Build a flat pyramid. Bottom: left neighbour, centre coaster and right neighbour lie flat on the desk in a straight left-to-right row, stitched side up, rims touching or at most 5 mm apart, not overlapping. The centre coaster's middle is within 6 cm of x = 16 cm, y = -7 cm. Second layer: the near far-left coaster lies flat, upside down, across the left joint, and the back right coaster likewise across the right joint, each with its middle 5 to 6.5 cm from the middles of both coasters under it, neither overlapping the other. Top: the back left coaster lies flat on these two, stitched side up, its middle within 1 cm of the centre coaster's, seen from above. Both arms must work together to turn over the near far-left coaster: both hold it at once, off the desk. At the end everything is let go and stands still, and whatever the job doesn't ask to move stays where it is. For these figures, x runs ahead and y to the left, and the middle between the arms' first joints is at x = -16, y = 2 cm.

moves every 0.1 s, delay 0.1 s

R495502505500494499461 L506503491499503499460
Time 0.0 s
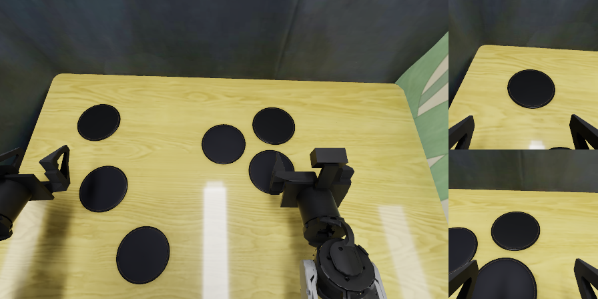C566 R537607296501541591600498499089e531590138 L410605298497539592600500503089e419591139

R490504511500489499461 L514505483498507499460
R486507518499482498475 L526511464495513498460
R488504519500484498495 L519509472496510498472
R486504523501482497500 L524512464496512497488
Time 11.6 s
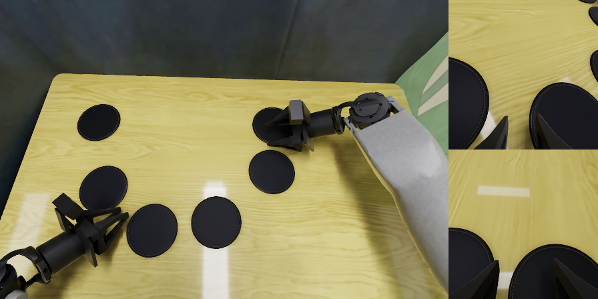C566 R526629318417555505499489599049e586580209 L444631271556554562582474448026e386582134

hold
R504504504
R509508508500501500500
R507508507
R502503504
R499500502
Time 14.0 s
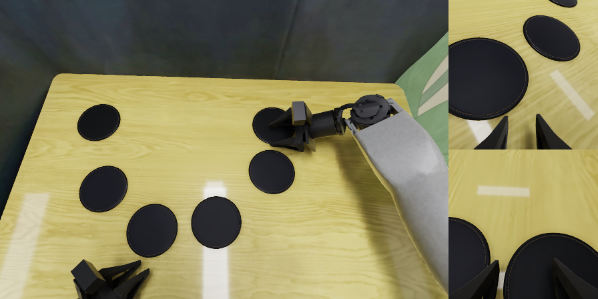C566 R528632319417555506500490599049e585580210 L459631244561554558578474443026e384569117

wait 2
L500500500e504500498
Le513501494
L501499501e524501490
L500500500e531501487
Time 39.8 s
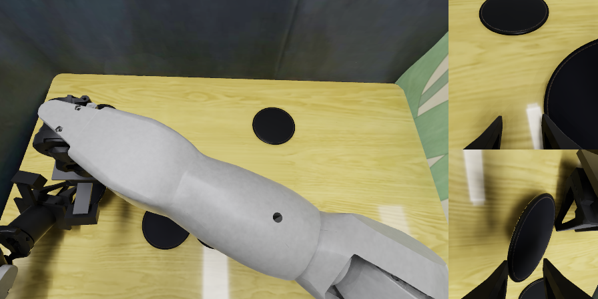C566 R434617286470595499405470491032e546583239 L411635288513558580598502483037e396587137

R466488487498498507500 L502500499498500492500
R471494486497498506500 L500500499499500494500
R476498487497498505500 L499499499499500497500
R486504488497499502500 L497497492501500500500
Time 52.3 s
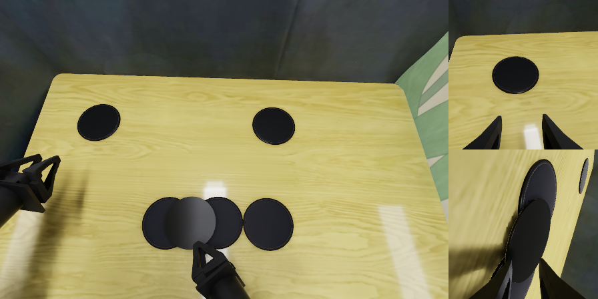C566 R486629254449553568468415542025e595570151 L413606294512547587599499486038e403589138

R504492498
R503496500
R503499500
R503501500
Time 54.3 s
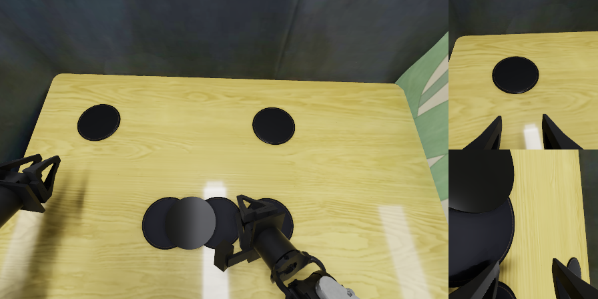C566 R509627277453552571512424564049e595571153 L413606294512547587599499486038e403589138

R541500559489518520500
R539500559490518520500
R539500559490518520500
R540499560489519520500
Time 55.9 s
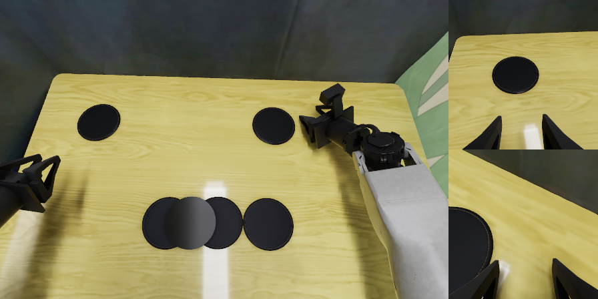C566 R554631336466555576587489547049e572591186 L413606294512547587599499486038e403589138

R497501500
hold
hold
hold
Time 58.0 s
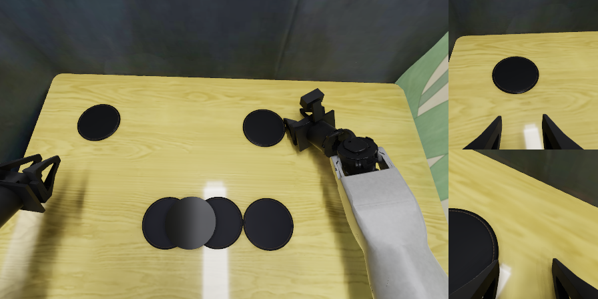C566 R544634335466553577587488547049e567593185 L413606294512547587599499486038e403589138

R480504493
R480504493
R480504493
R480504493
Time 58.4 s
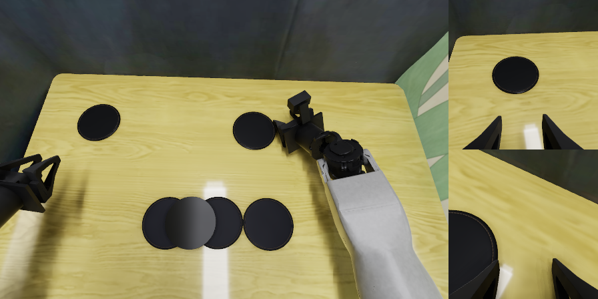C566 R537634334466553577587488547049e564594184 L413606294512547587599499486038e403589138

R480505493
R480505493
R480504493
R480504493
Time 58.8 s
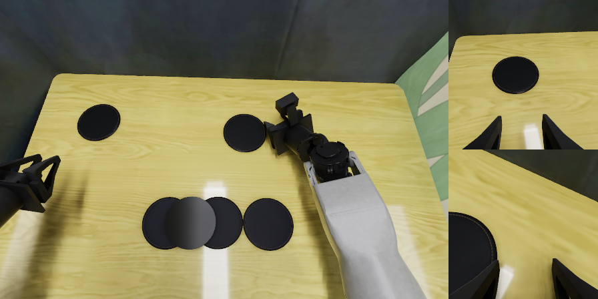C566 R530634333466553578587488547049e560595183 L413606294512547587599499486038e403589138

R479504493
R480504493
R480505493
R480504493
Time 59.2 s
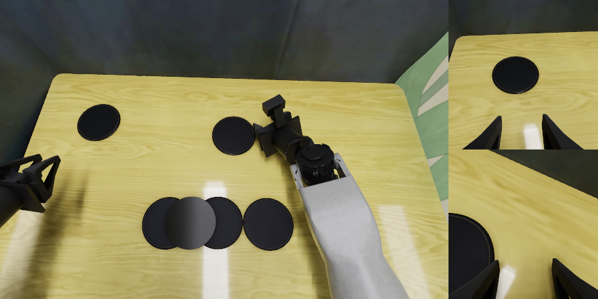C566 R523634331466553578587488547049e557596182 L413606294512547587599499486038e403589138

R480504493
R480505492
R481504493
R482505493
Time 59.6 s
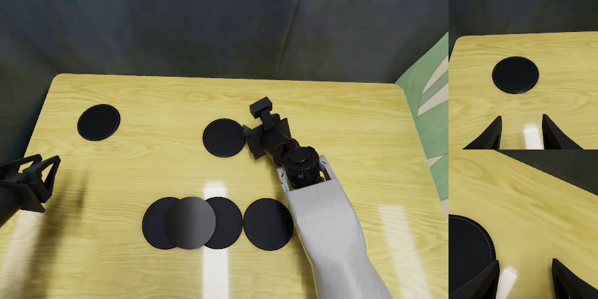C566 R517634330466553578587488547049e554597181 L413606294512547587599499486038e403589138

R483505493
R484505493
R489502494
R492500495
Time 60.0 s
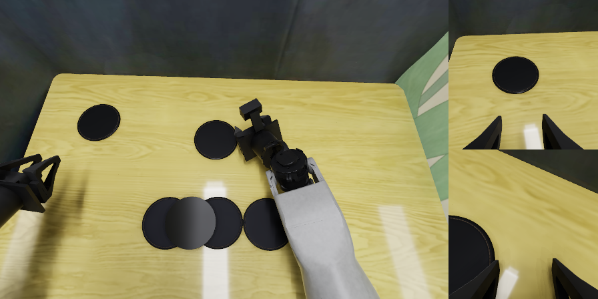C566 R512634329466553578588488547049e551598180 L413606294512547587599499486038e403589138

R500495497
R507490500
R511490500
R513490502
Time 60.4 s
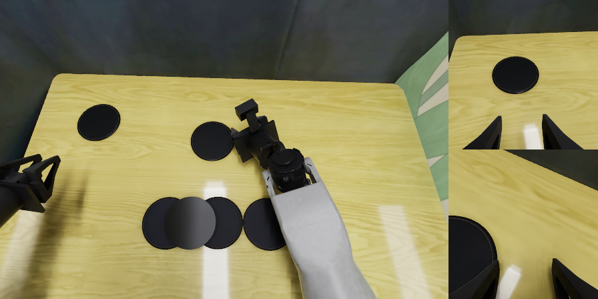C566 R510633328465554576587489548049e551598180 L413606294512547587599499486038e403589138

R511495502
R505499500
hold
hold
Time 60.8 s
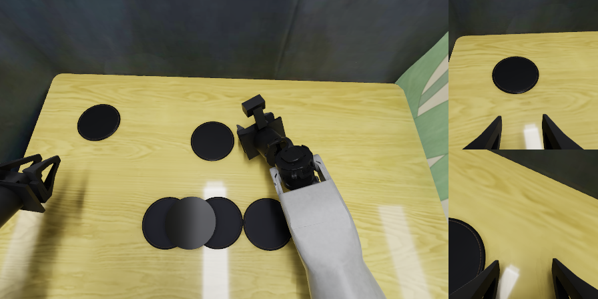C566 R513630328465554577587489547049e553597180 L413606294512547587599499486038e403589138

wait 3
R500498498500495498483 L508503504500502500500
R499497497501491495483 L515505509500505501500
R499495496503483488491 L531510520499509502500
R499493497504479485500 L541513529499512503500
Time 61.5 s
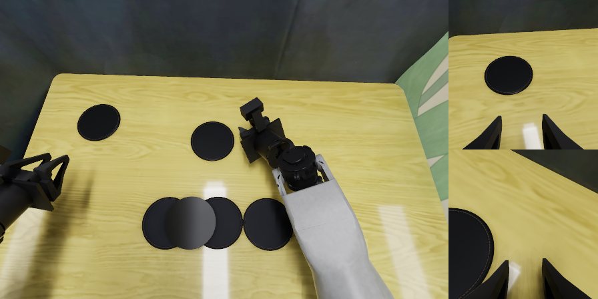C566 R512631326460556572582486555031e558596181 L418608296516548586598500482038e402590141

R502491500503484489500 L528507522499508502500
R505492500504482487500 L527506525499508502500
R499495496505475483500 L538513530499511504500
R492498490504469480500 L557518537498516503500
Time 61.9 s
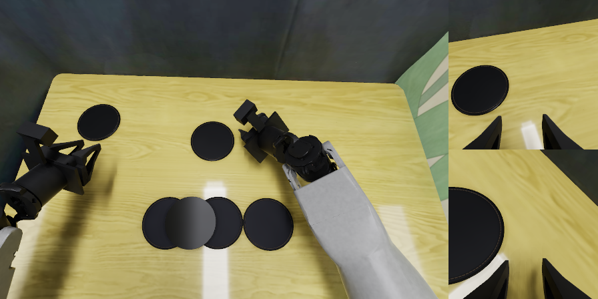C566 R510630323451561562560472575031e573590187 L432613305526551582595503469038e399594153

R501494496506470479500 L554513542499516504500
R503491499506471479500 L552514543499515504500e498509566
R501490499506471480500 L555517544498516505500e501507570
R498492497505471481500 L555520542498516504500e506504568
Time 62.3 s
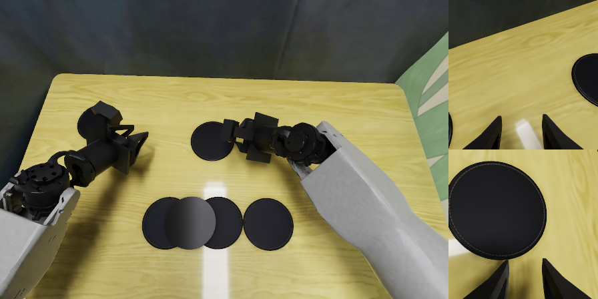C566 R507630318447574542513458590031e587581200 L453620317539554574587505450038e398598174

R497492497505471481500 L555521541498516504500e510501567
R496492498506470481500 L541520534499511503500e511500553
R495491499506470482500 L529520526500508502500e510499538
R496491499505471482500 L514511514500504500500
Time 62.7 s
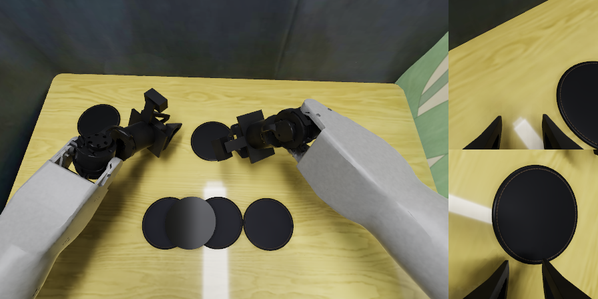C566 R504630313454585523463457582031e593573213 L470629328548558565577508436038e400598192

R495492498505471482500 L501507504
R493493497505472483500 L500505499
R492494497505473484500
R493500499504479487500
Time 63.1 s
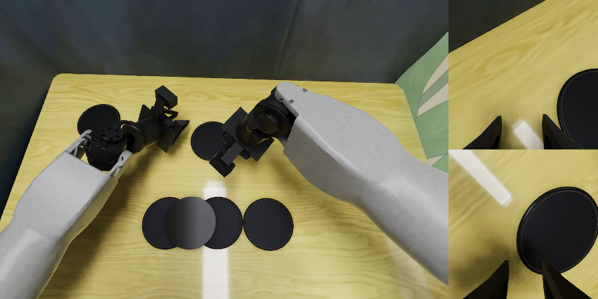C566 R504629310470595511424469557031e593568223 L472631331550558564575508435038e402598196

R492506500503484492500
R494508502502492496500
R498511501501497498500
R499507501
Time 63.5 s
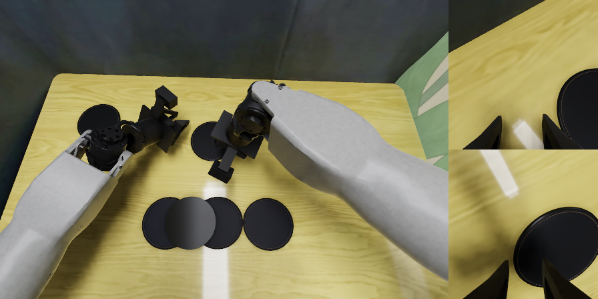C566 R501631309478597510412476540031e590568228 L473631331550558564575508434038e402598196

R499503501
R497500500
R497500500
R498500500
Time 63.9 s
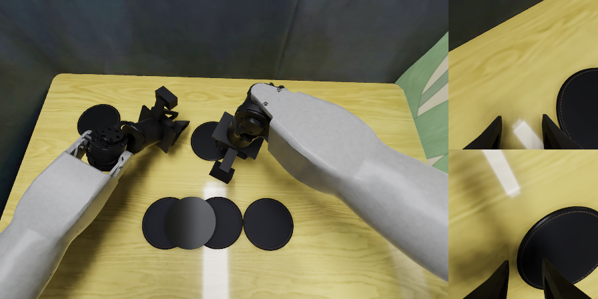C566 R502632309479597510411477540031e590568228 L473631331550558564575508434038e402598196

hold
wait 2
R499502499 L500501500
R498504499 L501503500
R497508499 L503506499
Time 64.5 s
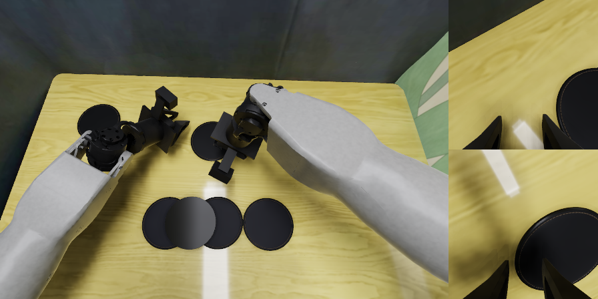C566 R501632309479597510411476540031e590568228 L473631331550558564575508434038e402598196

R498511498 L504510498
R498510498 L506509497
R500509499 L508508496
R500506501 L511505494
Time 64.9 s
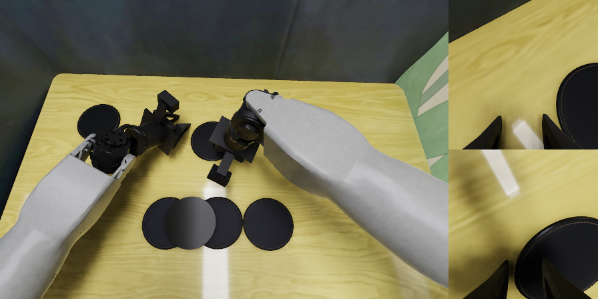C566 R500635309479597510411476539031e589569228 L473634330550558564575508434038e403599196

R500506500 L512503494
R500506500 L512501493
R500506500 L512500493
R500505500 L510501493
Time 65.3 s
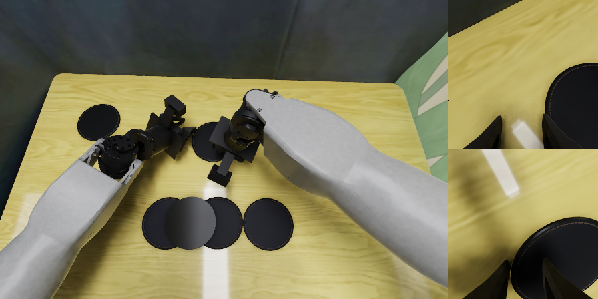C566 R500635309479597510411476539031e589569228 L477635329550558565575508435038e405599194

R500504500 L509501494
R500500500 L509501494
R500497500 L508502494
R499491500500501502500 L508502494
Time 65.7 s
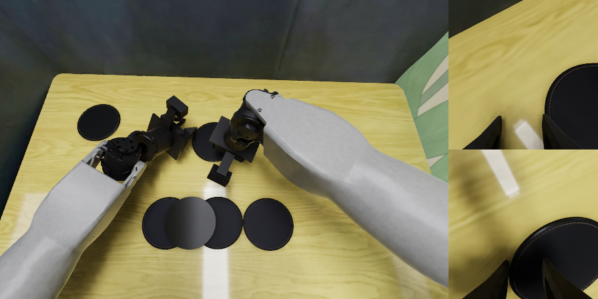C566 R500635309479597510411476539031e589569228 L477635328548558566576510436038e405599194

R499486501 L508502494
R497481501501501503500 L508502495
R495476505502501503500 L508502495
R493474507502501504500 L507501495
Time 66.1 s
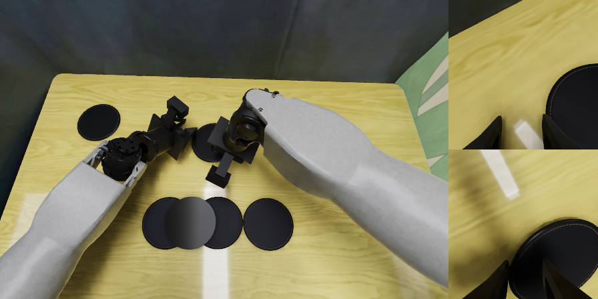C566 R500632307478597509411476539031e590569228 L477635328548558566576510436038e406599194

R492474508502500504500 L505501496
R486473510503500506500 L503501497
R483472511503500506500 L503501497
R479472513503500507500 L503500497497500497500
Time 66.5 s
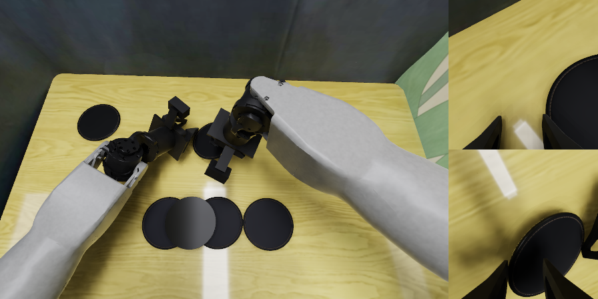C566 R499626308477597510412475539032e591567228 L478635328548558566576510436038e406599194

R476473513504500507500 L503500498495500495500
R472475513504500508500 L503500498493501492500
R469477512503500508500 L504498498493501490500
R468480511502500508500 L505497499493501491500
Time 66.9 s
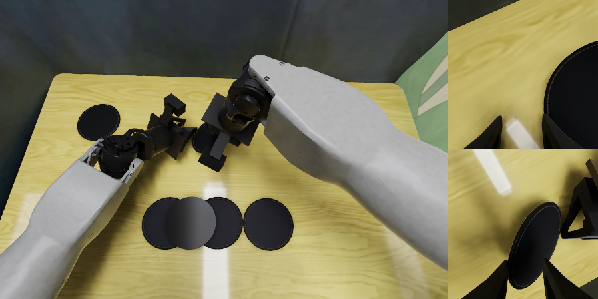C566 R496619312474596513413471539032e590567231 L477635328550559563577503436037e406599194

R466484510502499509500 L505498499494501493500
R469488508502499508500 L504498500496501495500
R475495504501500506500 L503498500498501497500
R484502499499500504500 L498495495501501499500
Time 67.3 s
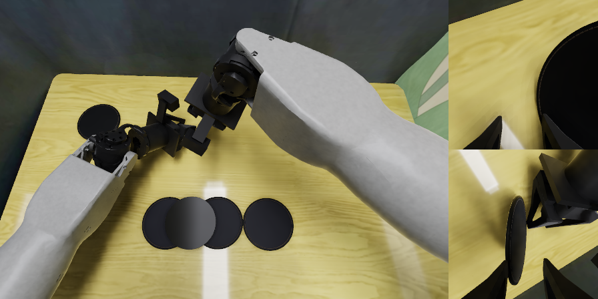C566 R487609318467593518415463537032e585567235 L477634328556558559576491436037e407599194

R491506496 L493493491504500499500
R496508495 L485492478509499500500
R498509495 L478492468513498501500
R498509495 L478494464515496503500
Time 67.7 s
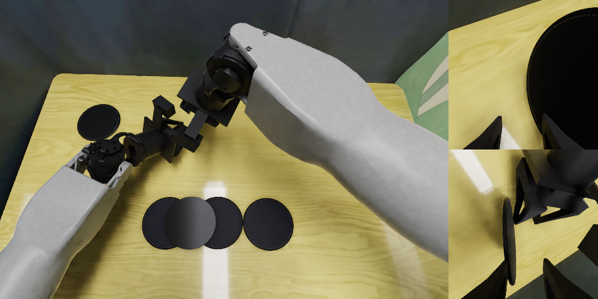C566 R484608319465592518416460537032e584567236 L476631322558552563576494435037e405599187

R498510494 L479498466515494505500
R498509494 L491497476515491507500
R499509494 L502496483514490507500
R499509494 L506494492511492505500
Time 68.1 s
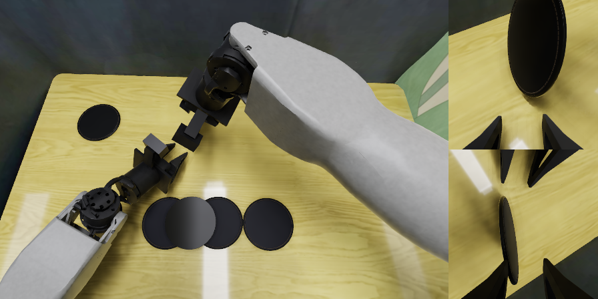C566 R484608319464592518416460537032e584567237 L474631308551543574579510440038e401598169

R498509494 L502492500508494504500
R499509494 L492494507505495503500
R498509494 L488494510504496502500
R499509493 L487495511503496502500
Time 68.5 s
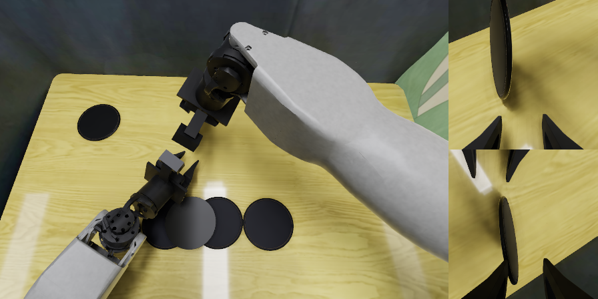C566 R484608319464592518416460537032e584567237 L479630304548538579581516443038e405598164

R499509493 L487495511503497502500
R499509494 L487496510503497502500
R499509493 L487496510503497502500
R499509493 L491497507502498502500
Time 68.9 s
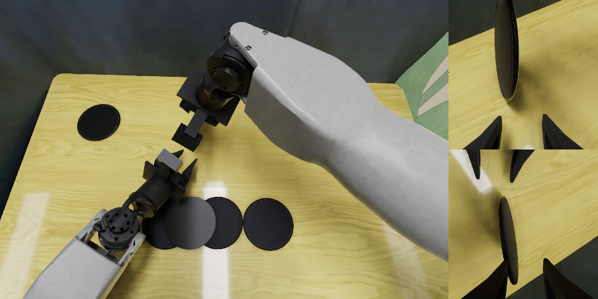C566 R484608319464592518416460537032e584567237 L478630305546538580582517445038e405598164

R499509494 L495498504
R499509493 L497499502
R499509493 L498499502
R499509494
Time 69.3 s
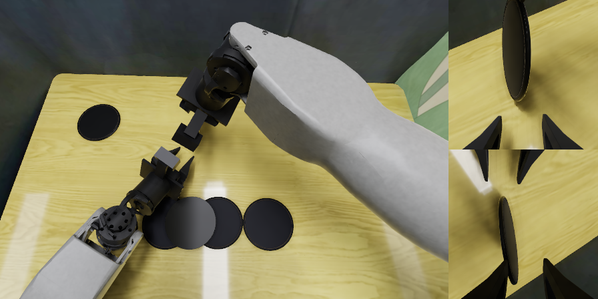C566 R484608319464592518416460537032e584567237 L477629306545537581582518446038e404598165

R499509493
R499509493
R499509493
R499509493
R499509493 L502500504
R499509493 L505500508
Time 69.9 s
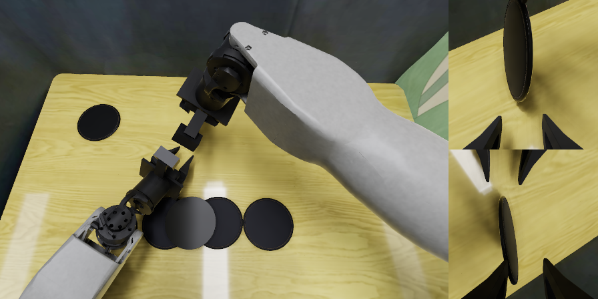C566 R484608319464592518416460537032e584567237 L476629306545537581582519446038e404598165

R499509493 L510499515
R499509493 L513500520
R499509493 L513499517500500499463
R499509493 L510498513500500499463
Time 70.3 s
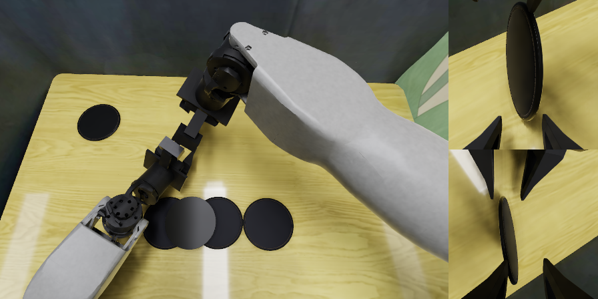C566 R484608319464592518416460537032e584568236 L479629312544537582582519447031e407599170

R500509493 L506499506500500499477
R504510491497499498500 L505503500498501499494
R509493493 L504502498
R516479495 L503501499
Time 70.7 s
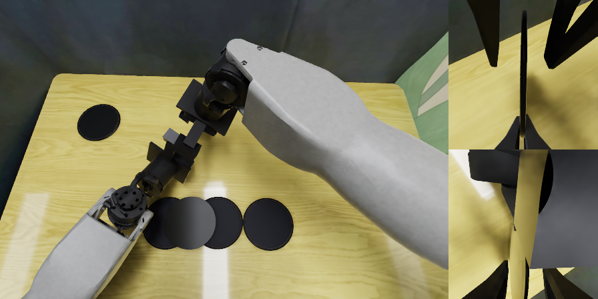C566 R483613315464592514416461538032e584568235 L480628315544536582583520447004e409599173

R518467493504500504500 L501495497499500499500
R518464490505499507500 L500489496499500498497
R498465485508496516500 L488476490498499491497
R480469482511493523500 L478463485497498485497
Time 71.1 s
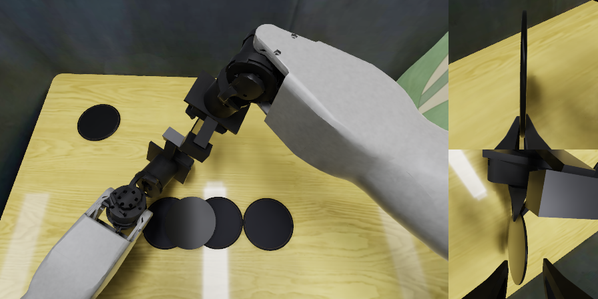C566 R486600312455587519419451534032e591565230 L480625314545536582583517447004e408599171

R467473479513491528500 L463458477496497479497
R462474478514491530500 L457458471495497475497
R461474480514491531500 L453458467494497473497
R461473481514491531500 L455459466494497473497
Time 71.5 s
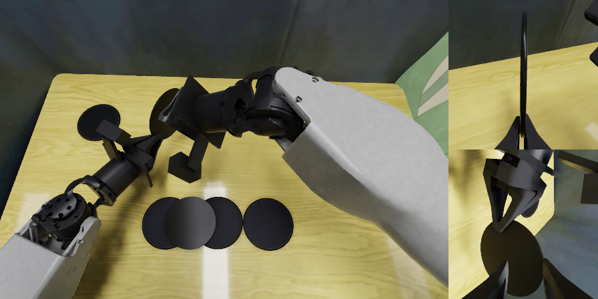C566 R473590305425562524440421515032e596567221 L467610309551527582586491450004e406597160

R458471481514491531500e476529477 L457458467494497473497
R457471481514490531500e467532481 L456458468494496473497
R459477482514490532500 L458456468494496472497
R462481484514491532500 L457457468494497472497
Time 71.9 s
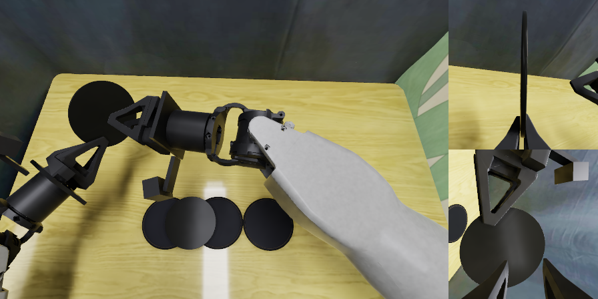C566 R455577296403511519486402488032e587578211 L445590295555511583575451457004e407591143

R469492488514491533500 L458459470495497474497
R473500490515490534500e452523507 L459460472495496475497
R473505492514491531500e451520513 L471470479496497481497
R471504494513492528500e448517517 L482479485498498486497
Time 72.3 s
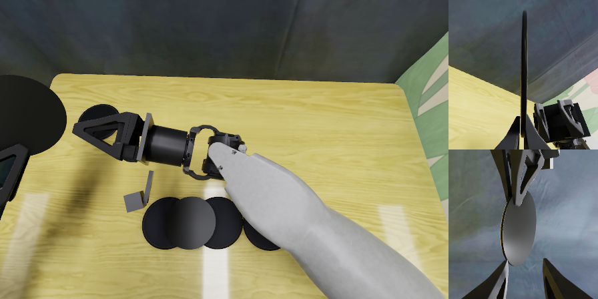C566 R445575291404472507526407473032e573587210 L427574285553498585554424465004e413587132

R465492497510494519500e452513518 L493491493499500493497
R461480501506497510500e458509517 L496495498e488497495
R468475503503499504500 Le483497496
R479477504
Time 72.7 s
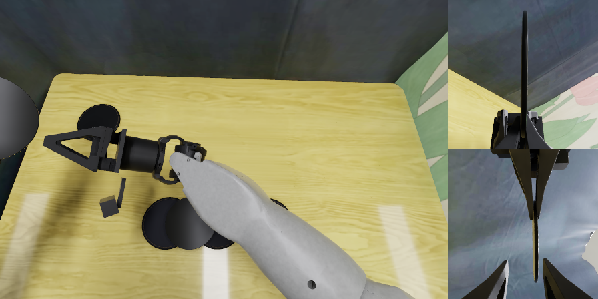C566 R432575288412452497546417468032e558591214 L424570282552494585547418466004e416586129

R491487505
R498493505
R501495505501501500468
R502496505501501500468
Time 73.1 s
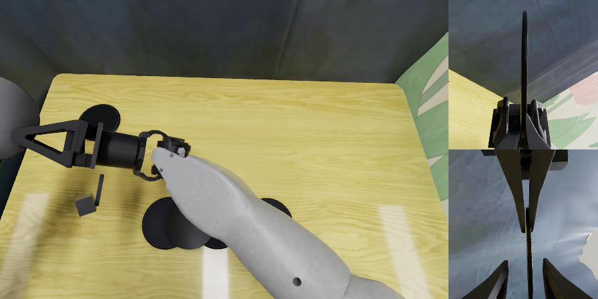C566 R428570288413451496548418468025e554592215 L424570282552494585547419466004e413585129

R502496505501501500483
R502497504
R501497504
R501497503
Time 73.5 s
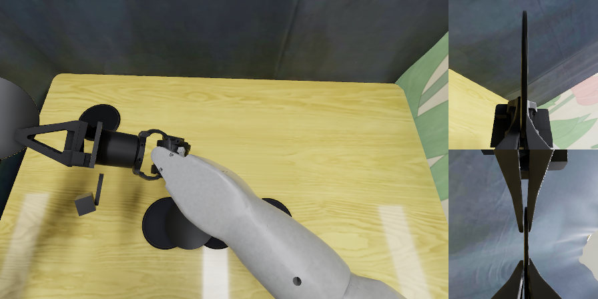C566 R427570288413451496547418468004e554592216 L424570282552495585547419466004e413585129

R501498503
R502499503
R501499503
R501498502
R501499502
R501499502
R501499502
R501499502
R501499502
hold
R501499502
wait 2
L500501499499500500535
L500501500499500500535
R499501498 L499501501500499501526
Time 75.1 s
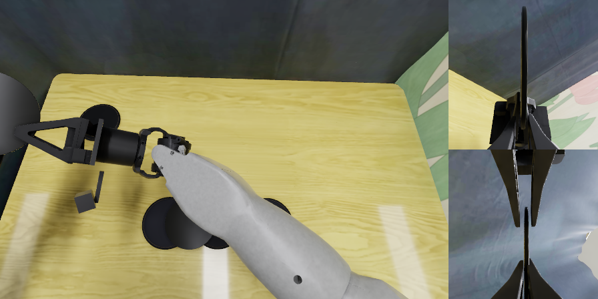C566 R428569290413450498548419467004e554592216 L425570282553494585547419466022e413585129

R495505489 L498500502500498501507
R495506490 L498501502
R497505493 L499500501
R499502497
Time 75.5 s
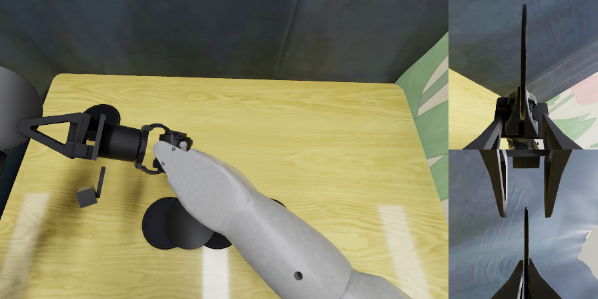C566 R428569290413451497547418466004e554592217 L424570282552495585547419466038e413585129

R504502499 L498500497
R508505500 L496500494
R522513499499503498497 L491501485
R535520497497505497497 L487502478
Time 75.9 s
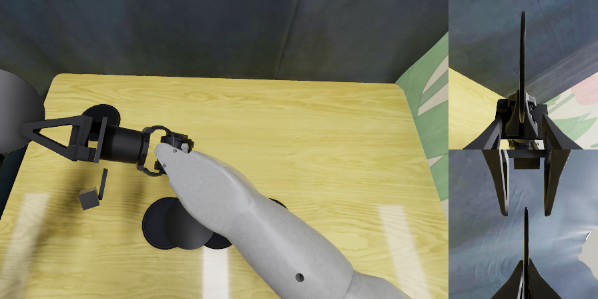C566 R430570290413451497547418466004e556592215 L423570280552495585548419466038e413584127

R548529491490512493497 L488505479500500501500
R555533488484518490497 L491507484499500503500
R551530482483520490497e547493430 L494513496500499511500
R542525480484517491497e539491437 L498509501501499509500
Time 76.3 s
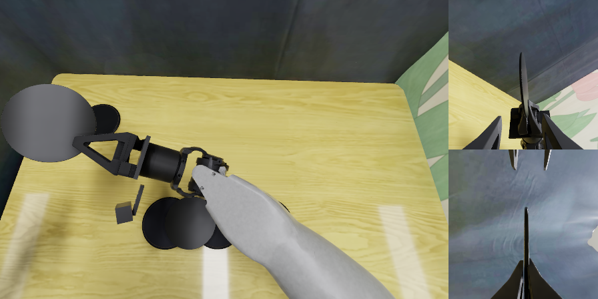C566 R445579288410459515535411469004e568591202 L419572273551497586551420467038e411579120

R541524480484518491497e536488439 L498511505501498512500e499502502
R537519482485516492497e531486447 L500507503501499508500e505503503
R537521482485516491497e530483449 L498516507502497516500
R533519484487514492497 L499512505502498512500
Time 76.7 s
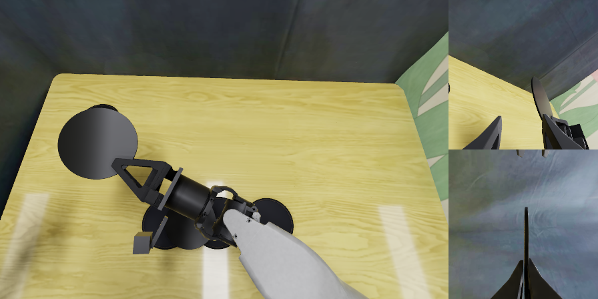C566 R458586283412474540519404480004e579587183 L418575275549504587564431467038e409579120

R533519483487515493497 L497521507501497519500
R528516485488513494497 L497513505501498512500
R531517485487514493497 L498520508501498518500e494502504
R526515486489512493497 L499513506501499512500e500503504
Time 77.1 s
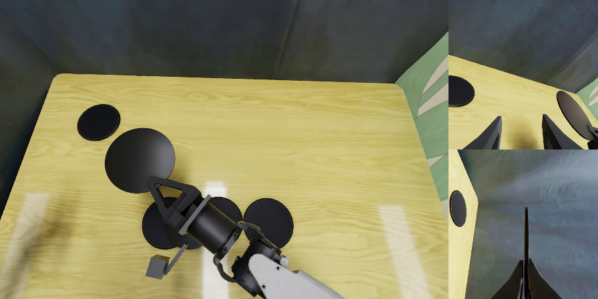C566 R470592278421492561506400495004e587581168 L417582277544512589579448468038e407579121

R532516485488514493497 L498519508501497519500
R526515486489512494497 L498512505501497512500
R533517485487515493497 L498519507502498519500
R525515486489512494497 L497512506501499512500
